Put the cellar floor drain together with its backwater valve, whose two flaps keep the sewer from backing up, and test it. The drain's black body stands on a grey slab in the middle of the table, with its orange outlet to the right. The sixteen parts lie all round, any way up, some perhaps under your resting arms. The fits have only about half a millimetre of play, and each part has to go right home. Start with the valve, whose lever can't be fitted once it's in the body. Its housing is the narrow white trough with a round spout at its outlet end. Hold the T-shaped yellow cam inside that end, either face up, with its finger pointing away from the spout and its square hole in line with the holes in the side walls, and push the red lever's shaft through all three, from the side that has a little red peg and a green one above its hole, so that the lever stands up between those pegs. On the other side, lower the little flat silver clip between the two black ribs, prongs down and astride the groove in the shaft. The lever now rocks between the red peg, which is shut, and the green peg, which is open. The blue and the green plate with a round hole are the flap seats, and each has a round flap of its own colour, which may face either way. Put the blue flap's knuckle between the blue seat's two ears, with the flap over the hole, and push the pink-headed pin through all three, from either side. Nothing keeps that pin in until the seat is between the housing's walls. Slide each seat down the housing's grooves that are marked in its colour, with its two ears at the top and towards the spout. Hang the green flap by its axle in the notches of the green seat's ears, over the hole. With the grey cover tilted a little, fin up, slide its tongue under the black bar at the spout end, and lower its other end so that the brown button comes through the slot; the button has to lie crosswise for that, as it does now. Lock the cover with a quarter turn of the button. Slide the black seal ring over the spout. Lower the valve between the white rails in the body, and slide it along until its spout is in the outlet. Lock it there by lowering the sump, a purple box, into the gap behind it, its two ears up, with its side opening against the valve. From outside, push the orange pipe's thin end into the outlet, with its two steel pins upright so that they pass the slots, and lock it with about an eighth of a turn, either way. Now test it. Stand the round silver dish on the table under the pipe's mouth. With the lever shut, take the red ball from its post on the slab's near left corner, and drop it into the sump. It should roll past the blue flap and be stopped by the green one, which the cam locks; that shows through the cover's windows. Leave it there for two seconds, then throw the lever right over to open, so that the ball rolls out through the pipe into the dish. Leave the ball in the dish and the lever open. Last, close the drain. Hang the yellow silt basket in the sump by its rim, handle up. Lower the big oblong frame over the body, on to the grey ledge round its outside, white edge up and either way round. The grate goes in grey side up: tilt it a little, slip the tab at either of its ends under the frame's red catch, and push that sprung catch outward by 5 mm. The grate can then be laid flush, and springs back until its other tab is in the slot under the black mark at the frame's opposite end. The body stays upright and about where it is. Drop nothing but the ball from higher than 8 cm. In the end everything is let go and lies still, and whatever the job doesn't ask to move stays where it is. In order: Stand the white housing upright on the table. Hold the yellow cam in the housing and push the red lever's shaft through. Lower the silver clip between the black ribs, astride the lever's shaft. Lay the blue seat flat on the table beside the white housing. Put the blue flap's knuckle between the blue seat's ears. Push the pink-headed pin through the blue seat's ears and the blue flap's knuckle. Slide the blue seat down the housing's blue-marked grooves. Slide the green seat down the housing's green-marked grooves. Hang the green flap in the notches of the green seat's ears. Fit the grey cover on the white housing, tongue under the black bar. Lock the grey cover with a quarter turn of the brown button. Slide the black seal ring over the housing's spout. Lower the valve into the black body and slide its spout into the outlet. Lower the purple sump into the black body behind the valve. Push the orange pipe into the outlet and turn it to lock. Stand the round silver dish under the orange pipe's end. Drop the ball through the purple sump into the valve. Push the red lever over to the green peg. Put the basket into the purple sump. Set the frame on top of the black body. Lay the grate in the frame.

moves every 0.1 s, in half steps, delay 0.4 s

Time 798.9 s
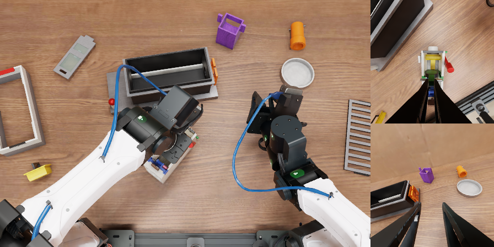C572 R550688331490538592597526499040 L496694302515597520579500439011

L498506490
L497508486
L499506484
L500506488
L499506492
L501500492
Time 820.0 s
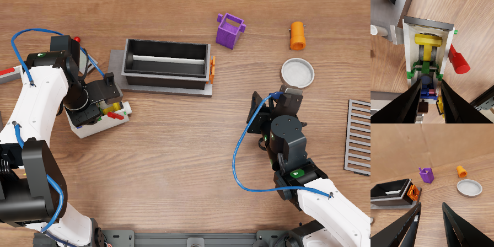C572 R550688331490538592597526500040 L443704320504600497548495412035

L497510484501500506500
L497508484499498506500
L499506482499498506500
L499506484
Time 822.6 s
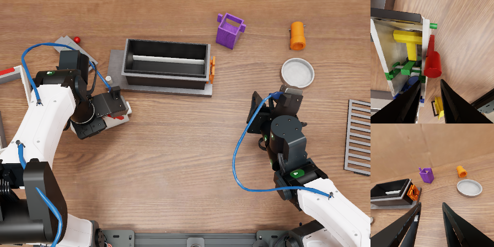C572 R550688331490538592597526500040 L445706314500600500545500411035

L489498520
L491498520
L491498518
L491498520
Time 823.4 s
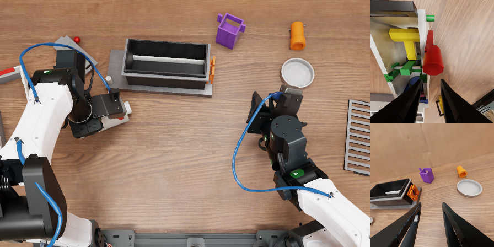C572 R550688331490538592597526500040 L443707315500600499538499407035

L500500500500500500465
L502500500500500500465
L502500500500500500490
L500500500500500500495
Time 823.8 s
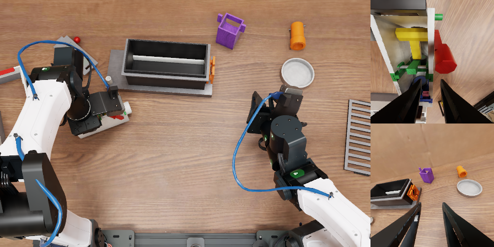C572 R550688331490538592597526500040 L442707316500600500538500407035

L500500500500500500495
L502500500500500500495
hold
hold
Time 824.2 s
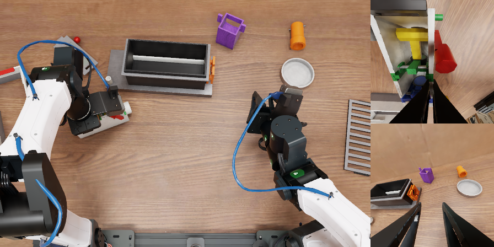C572 R550688331490538592597526500040 L442707316500600500537500407006

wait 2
L503482508504500501495
L507464515510502500495
L522456498506498501495
L537450481504494499495
L557454467504476499495
L565456468508460499495
L568464463508446499495
L568476451502438498495
L570484449499434496495
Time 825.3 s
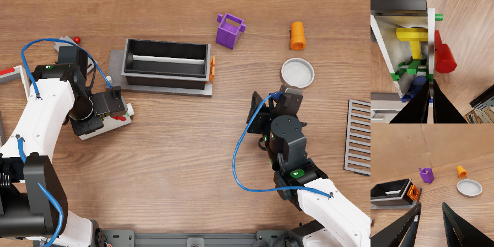C572 R550688331490538592597526500040 L444705315499600497537498407006

L568484451500432498495
L571484454500432498495
L571484456502430498495
L570486459502430498495
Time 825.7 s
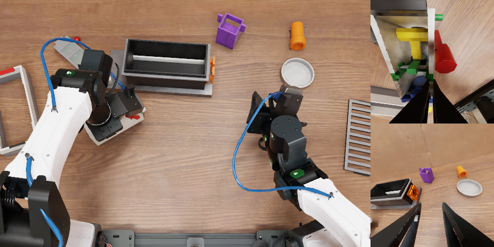C572 R550688331490538592597526500040 L457700311499600500556500417006

L568488459502430498495
L566488463500430498495
L567490467500430498495
L569492475502428500495
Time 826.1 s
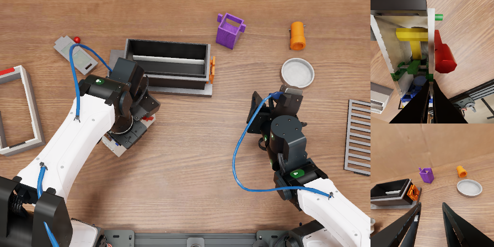C572 R550688331490538592597526500040 L469700306499600499577500437006

L572492483502430500495
L575492490502430500495
L577492496504430499495
L573492499504432499495
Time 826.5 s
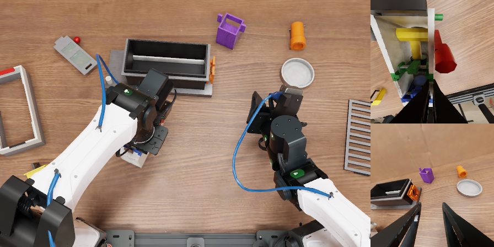C572 R550688331490538592597526500040 L481700300499600498593500462006

L567492502504436499495
L550490505506450499495
L542494505506458499495
L536496506506464499495
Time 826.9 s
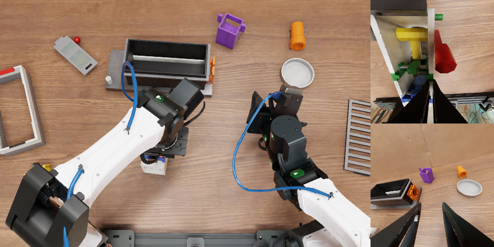C572 R550688331490538592597526500040 L491701298499600496599501488006

L532498506506472499495
L521500506506482497495
L511502506506490497495
L507504503504494499495
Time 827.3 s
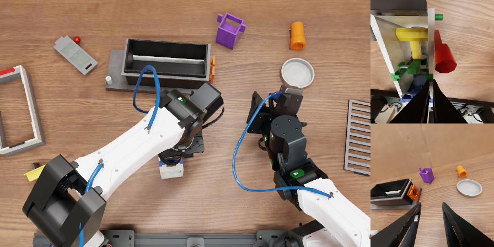C572 R550688331490538592597526500040 L501702297499600496599502515006

L502510498
L499514496
L497516494
L494514491
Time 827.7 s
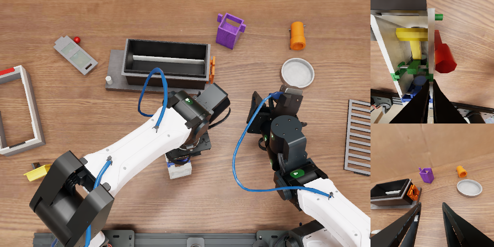C572 R550688331490538592597526500040 L504704298500600497597500524006

L490512488
L490508488
L492506489
L492506489
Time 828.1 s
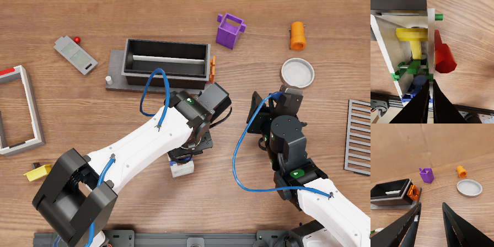C572 R550688331490538592597526500040 L505705299501600498597499525006

L492506489
L492504491
L495500495
L495500495
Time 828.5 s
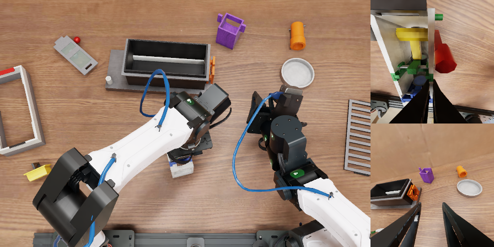C572 R550688331490538592597526500040 L505706299501600498597499525006

L495500495
L495500495
L495498497
L497498496
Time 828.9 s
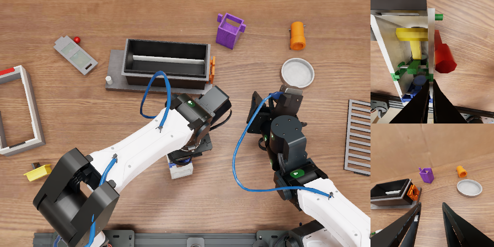C572 R550688331490538592597526500040 L504706298500600498597501525006

hold
hold
hold
hold
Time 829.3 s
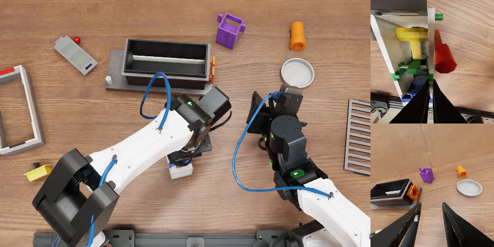C572 R550688331490538592597526500040 L504707298500600499597501525006

hold
hold
L500498500500500498517
L500498500500500498517
L500498502502500498512
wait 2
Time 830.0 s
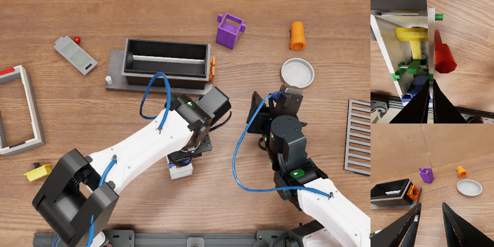C572 R550688331490538592597526500040 L504707298500600499597501525008

hold
hold
hold
hold
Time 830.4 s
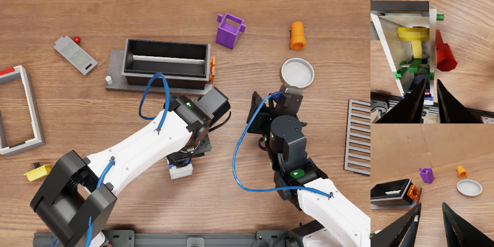C572 R550688331490538592597526500040 L504706298500600499597500525021

hold
L505492503
L508484509504500497500
L508474511505500495500
L508464511505500495500
L513450514507500493500
L520440521508500490500
L508438533509496492500
L493438542507492495500
L467454555505494495500
L452466562506498497500
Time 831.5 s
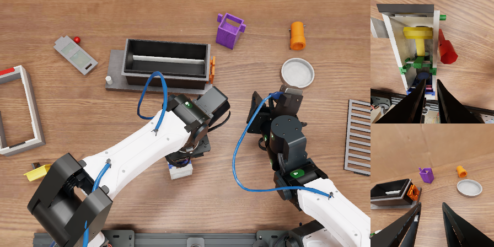C572 R550688331490538592597526500040 L503703297500600499597500525021

L448476558506504497500
L469478542506508497500
L476482535506510497500
L477484531506510497500
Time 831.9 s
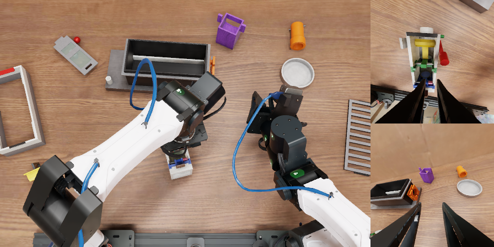C572 R550688331490538592597526500040 L501697301501600500596499529021

L471486530504508497500
L474488527504506497500
L480490522504506499500
L483490519504506499500
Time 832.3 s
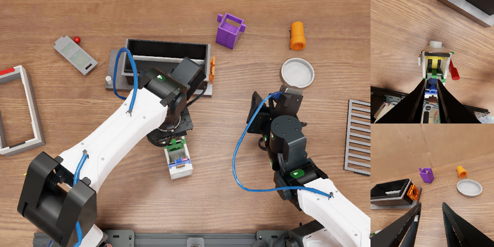C572 R550688331490538592597526500040 L493696307500600499596500529021

L485490517502506500500
L483492517
L483492517
L484494515
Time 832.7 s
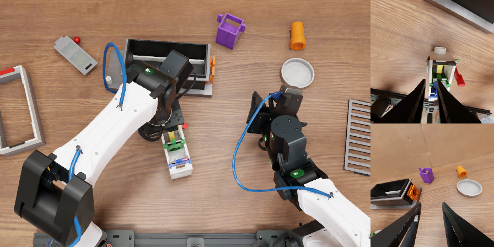C572 R550688331490538592597526500040 L488696310501600499596500528021

L492494512
L496494511
L498494509
L498494509
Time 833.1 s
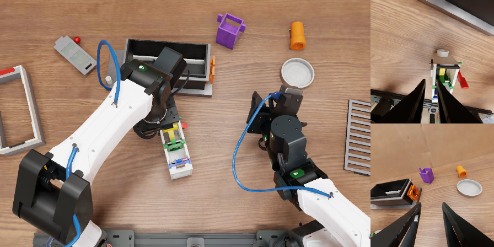C572 R550688331490538592597526500040 L486696312500600499596500527022

L498494509
L498494509
L499494508
L501494508
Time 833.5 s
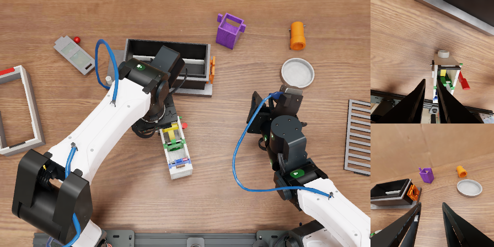C572 R550688331490538592597526500040 L485696312500600499596500526022

L501494506
L501494506
L503496504
L503496504
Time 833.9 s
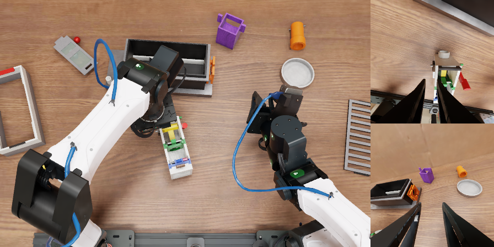C572 R550688331490538592597526500040 L485696312500600499597500526022

hold
hold
hold
hold
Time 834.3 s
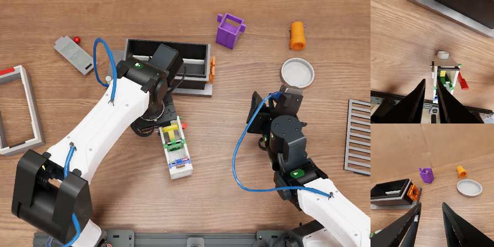C572 R550688331490538592597526500040 L485696313501600500597499526022

L490488522502508500511
L478474549504514499510
L476472559506518499505
L473490566502520502500
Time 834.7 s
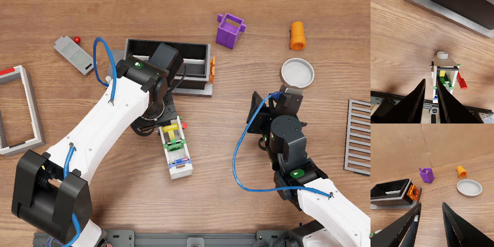C572 R550688331490538592597526500040 L485695313501600500597499526022

L472502566500520502500
L470506569500518502500
L468506569498518502500
L469506573500518502500
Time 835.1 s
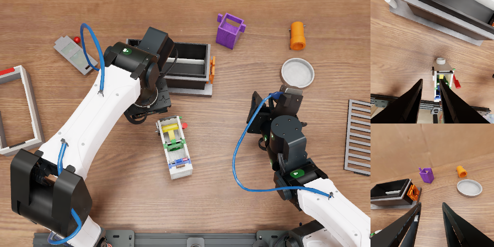C572 R550688331490538592597526500040 L482689321503600504597496522032

L471510573500518502500
L469514573498518502500
L469516575498518502500
L471518573500518502500
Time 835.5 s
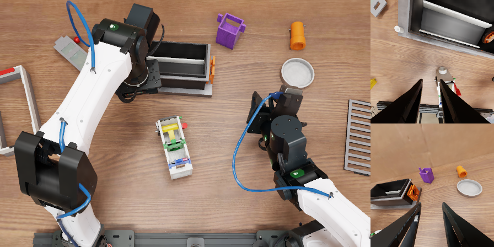C572 R550688331490538592597526500040 L477687333503600506599496515032

L471520564500516502500
L476520555498516502500
L480522548498514502500
L485524541498514502500
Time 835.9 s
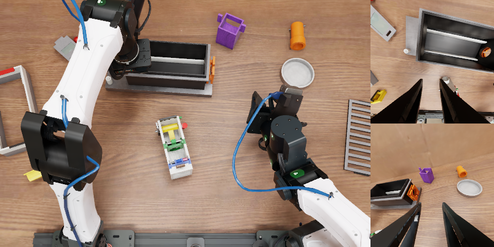C572 R550688331490538592597526500040 L471686346503600508600497509032

L488524533498512502500
L491522526498510502500
L493522516496506503500
L492524514491506504500
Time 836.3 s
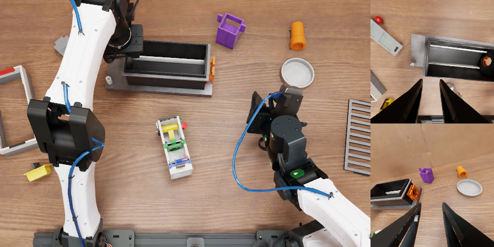C572 R550688331490538592597526500040 L467686355503599510600497503032

L490526514487506504500
L489532520485506505500
L487536517492508503500
L492532512494506503500
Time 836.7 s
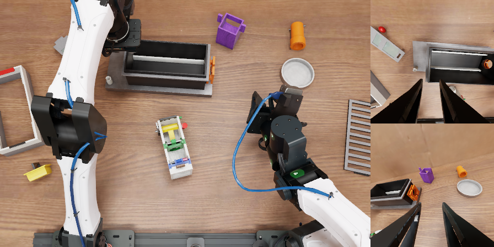C572 R550688331490538592597526500040 L466686359502599511600498499032

L495524505496504503500
L496522503
L496524499492502503500
L496524499492502503500
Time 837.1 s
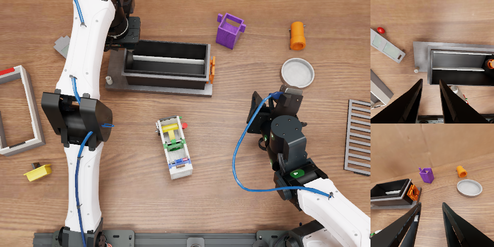C572 R550688331490538592597526500040 L465688360502600506600499496032

L496522501494502503500
L498520500
L498514500
L498508498
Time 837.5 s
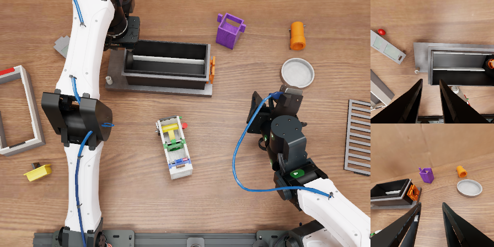C572 R550688331490538592597526500040 L464688361502600507600499495032

L500506498
hold
hold
hold
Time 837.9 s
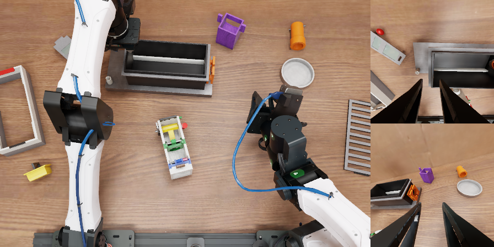C572 R550688331490538592597526500040 L464690361501600505600500494032

L504512499502500500500
L507522503
L506510499
L508488501510502498500
L509484504514502497500
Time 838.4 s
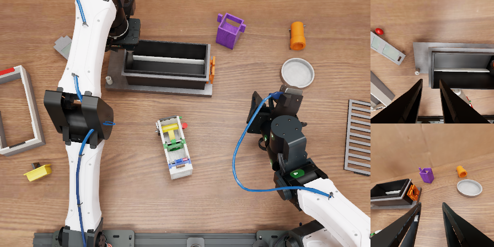C572 R550688331490538592597526500040 L464691361500600504600500494032

L510478500512502498500
L508474501512502498500
L509474502512500498500
L506470501512500498500
